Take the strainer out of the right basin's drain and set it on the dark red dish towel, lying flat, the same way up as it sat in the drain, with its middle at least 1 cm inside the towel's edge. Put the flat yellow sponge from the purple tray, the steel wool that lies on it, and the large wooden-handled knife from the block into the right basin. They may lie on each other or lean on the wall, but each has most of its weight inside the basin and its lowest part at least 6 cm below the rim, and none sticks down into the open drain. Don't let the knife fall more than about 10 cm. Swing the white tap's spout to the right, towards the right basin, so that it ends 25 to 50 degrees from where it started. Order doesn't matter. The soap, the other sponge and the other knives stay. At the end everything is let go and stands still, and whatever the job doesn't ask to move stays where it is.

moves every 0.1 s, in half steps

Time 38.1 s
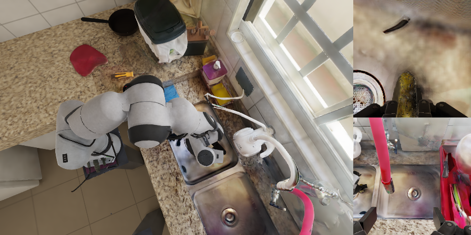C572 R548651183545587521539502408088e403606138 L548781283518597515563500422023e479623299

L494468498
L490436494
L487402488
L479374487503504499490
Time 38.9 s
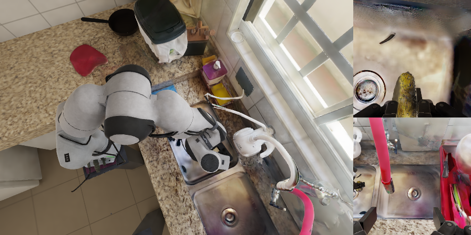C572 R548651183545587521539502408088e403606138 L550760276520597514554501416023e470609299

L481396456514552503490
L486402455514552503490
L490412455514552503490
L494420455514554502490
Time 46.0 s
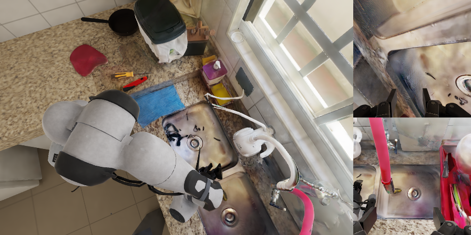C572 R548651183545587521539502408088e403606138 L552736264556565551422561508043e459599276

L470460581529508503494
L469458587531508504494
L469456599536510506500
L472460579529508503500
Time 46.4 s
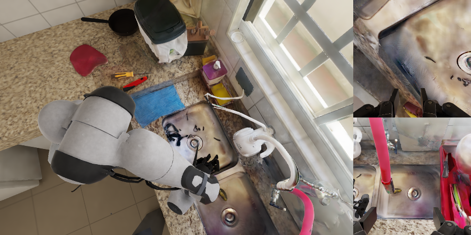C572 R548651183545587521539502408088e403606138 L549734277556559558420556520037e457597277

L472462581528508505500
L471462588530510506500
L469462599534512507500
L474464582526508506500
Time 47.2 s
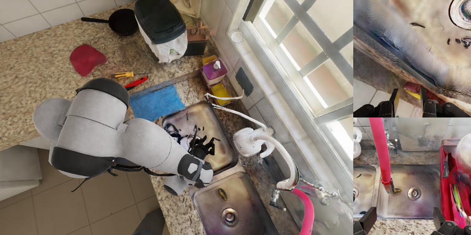C572 R548651183545587521539502408088e403606138 L545732300555549567417542537037e456595280

L476470581524510510500
L477470584526510510500
L477470594530512512500
L480472576522510509500
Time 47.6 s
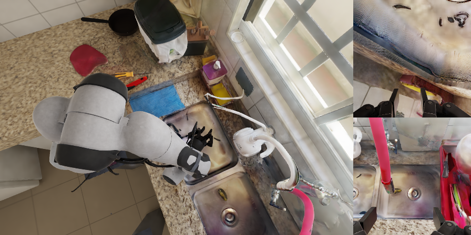C572 R548651183545587521539502408088e403606138 L543731312555545570417533545037e456595283

L481476579522510511500
L482478581523510513500
L482480592524512516500
L484482573519508512500
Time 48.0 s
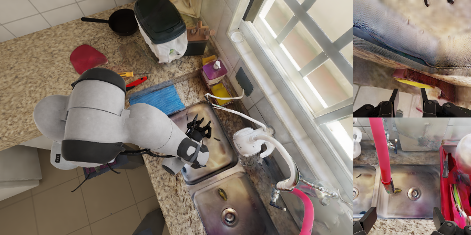C572 R548651183545587521539502408088e403606138 L542731324555541572417523550037e456595286

L483486575519508512500
L485490576520510515500
L485492585523512518500
L486496568518510514500
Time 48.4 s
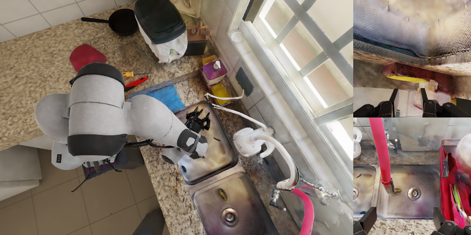C572 R548651183545587521539502408088e403606138 L541730336555538574417512555037e457596289

L488498573516508513500
L494502575516510513500
L498502579518510514500
L507506589517508511500
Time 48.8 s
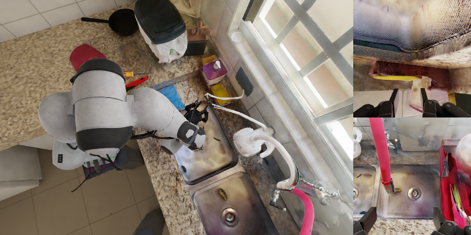C572 R548651183545587521539502408088e403606138 L540730348555536575419503558037e458597293

L516508588514506508500
L522510580511506504500
L518510552507504503500
L520510541506504502500
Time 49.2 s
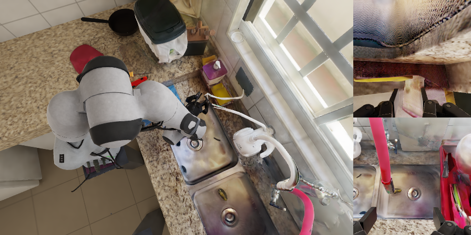C572 R548651183545587521539502408088e403606138 L541731359555533577419498559037e461600296

L520510532506506502500
L521508532506506502500
L517508533504504501500
L513506527
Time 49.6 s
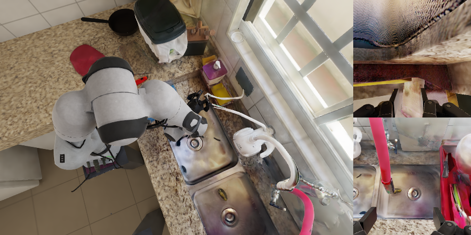C572 R548651183545587521539502408088e403606138 L544733364556531577420496560037e464603298

L514506519
L517506511
L518508509
L519508507
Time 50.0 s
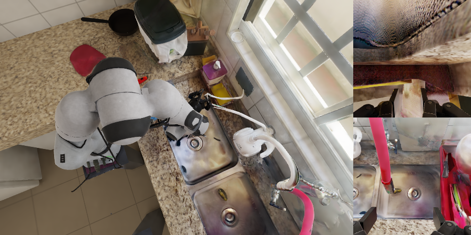C572 R548651183545587521539502408088e403606138 L546734366556530577420496560037e466604298

L518510509
L514508508
L510506506
L507504505
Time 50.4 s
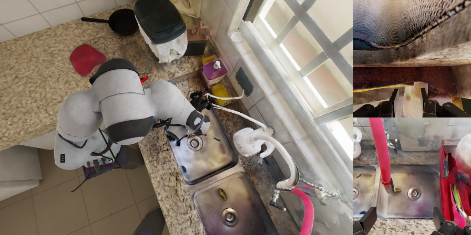C572 R548651183545587521539502408088e403606138 L547735367556530577420496560037e467606299

L504502501
hold
hold
hold
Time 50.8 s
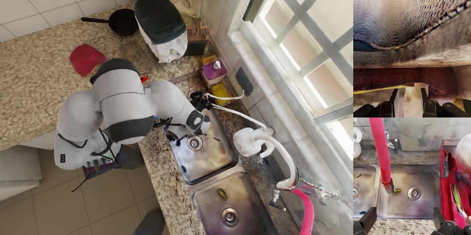C572 R548651183545587521539502408088e403606138 L548735367556531577420496560037e467606299

hold
hold
L501496496
L500496496
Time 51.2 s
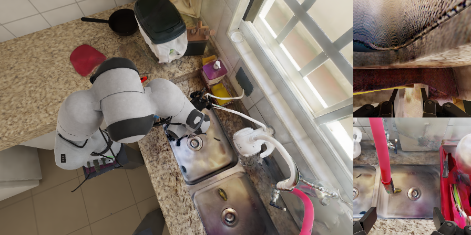C572 R548651183545587521539502408088e403606138 L548736367557531576421496561037e467606300

L499494497
L498494499
L498494499
L497494501
L498496499
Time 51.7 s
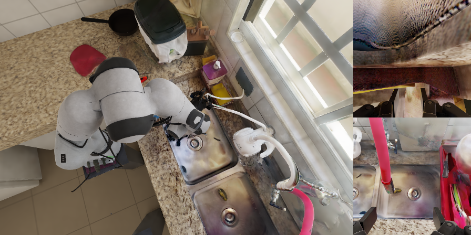C572 R548651183545587521539502408088e403606138 L548735367557531576421496561037e467606300

L496498499
L496500499
L496500499
L496500499
L496504499
L498506499
L499508502
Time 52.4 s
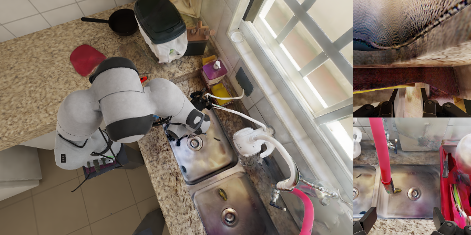C572 R548651183545587521539502408088e403606138 L548735367557531576421496561037e467606300

L501510503
L501510503
L501508503
L507508503
L511508504
L515508506
L520510508
L524510510
L527512513502502501500
L529516514
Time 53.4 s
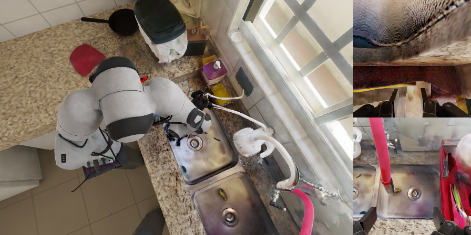C572 R548651183545587521539502408088e403606138 L550734367557531576421496561037e467606300

L529518514
L530520512
L532520513
L532518511500504500500
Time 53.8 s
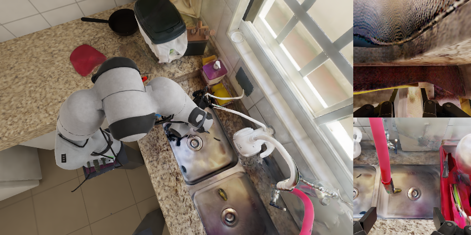C572 R548651183545587521539502408088e403606138 L551735369557531576421495561037e468607301

L532518511
L532516513
L532516513500504500500
L528516511
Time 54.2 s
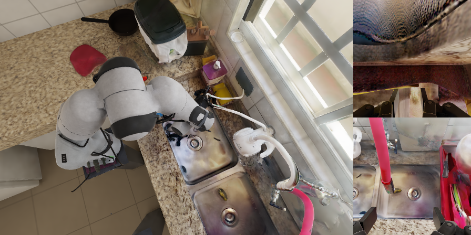C572 R548651183545587521539502408088e403606138 L554735370558531575422495562037e468608301

L522516509
L517504505501502498500
L516492504500504496500
L516480504499504493500
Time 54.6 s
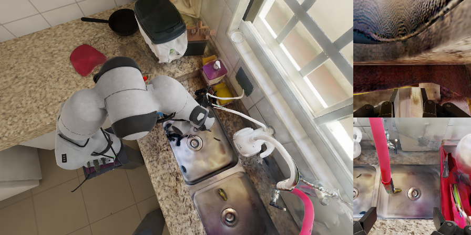C572 R548651183545587521539502408088e403606138 L555735370559531575423495563037e468608302

L514470503496502488500
L514464503487500478500
L512466503480496468500
L508470501473494461500
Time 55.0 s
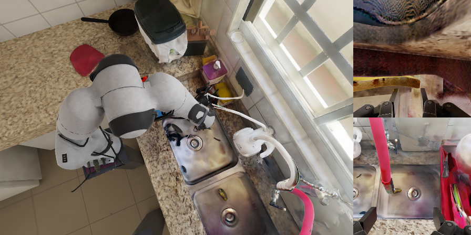C572 R548651183545587521539502408088e403606138 L557731371561529573422505563037e467606303

L504476500466492456500
L505482498463492453500
L503488497463490453500
L505490498463488453500
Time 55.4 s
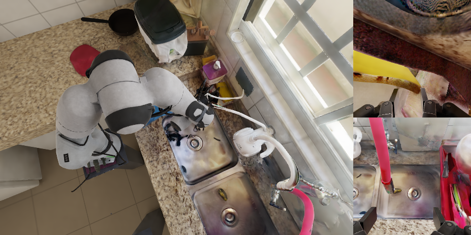C572 R548651183545587521539502408088e403606138 L558729371564529571423532556037e465605305

L505492498463488453500
L508490497461488452500
L508490497461488452500
L510490497461490452500
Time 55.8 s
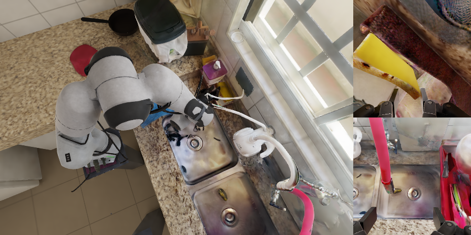C572 R548651183545587521539502408088e403606138 L559728371566529569430557543037e464604307

L510490497460490454500
L510492497460490454500
L512492498460490454500
L512494496458492453500
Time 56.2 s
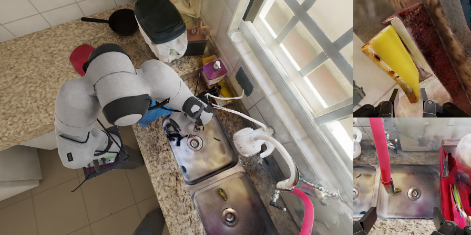C572 R548651183545587521539502408088e403606138 L560728371568529567442577526037e463604310

L512494496458492453500
L514494497456492454500e500502506
L515492495455492456500e499500504
L516492493454494458500
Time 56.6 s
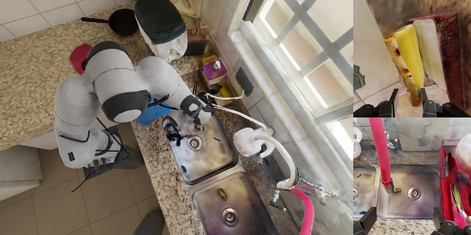C572 R548651183545587521539502408088e403606138 L561727370572528563458590507037e462604312

L516494493454494458500
L515496495457496463500
L512500496461496469500
L510500496472496478500
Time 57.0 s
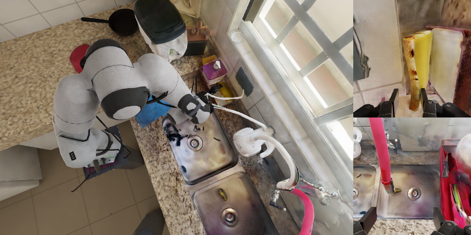C572 R548651183545587521539502408088e403606138 L563726370575528560473596489037e461604314

L509502495482498486500
L510500497489498491509
L513500501490500492509
L514502503491500494512
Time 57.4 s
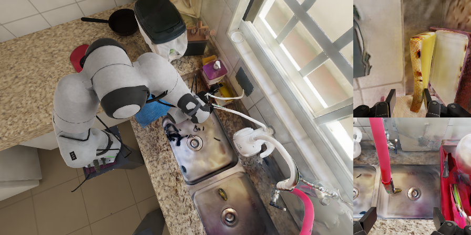C572 R548651183545587521539502408088e403606138 L563726370576528559476596486047e461604314

L513506505491500494505e512508492
L511516504491500496495e516512491
L510522502490500498491
L512528498492500499493
